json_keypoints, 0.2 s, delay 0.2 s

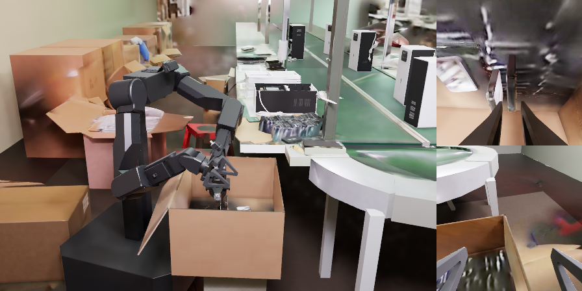R 488 -346 25, 94 2 -34, 2 -100 1, 99. L 350 -82 -207, -5 29 -96, -95 -30 -4, 22. Camera 902 -1604 631, -32 88 -34, 94 34 0
{"right": {"points": [375.2, -348.0, 65.3, 486.9, -286.6, 24.2, 489.2, -405.8, 25.3]}, "left": {"points": [355.7, -117.0, -92.0, 329.5, -88.8, -207.7, 369.9, -76.2, -206.0]}}

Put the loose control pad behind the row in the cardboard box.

{"right": {"points": [375.2, -347.7, 65.3, 486.9, -286.3, 24.1, 489.2, -405.5, 25.2]}, "left": {"points": [357.5, -117.2, -81.6, 311.8, -95.2, -198.2, 392.2, -70.7, -194.8]}}
